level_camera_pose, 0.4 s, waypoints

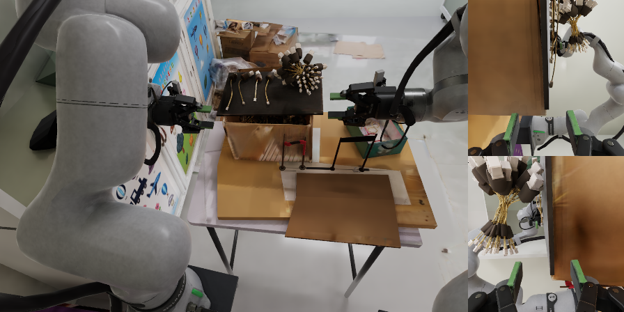R 204 545 609, -98 3 19, 4 100 2, 59. L -147 555 624, 98 9 -17, 9 -100 -4, 57. Camera 710, -10 76 64, 99 13 0
R551636402402503519504600502059 L463639406598509483509400496057

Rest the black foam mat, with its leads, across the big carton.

R556622400401505516505600502085 L462623396595527483526404492085
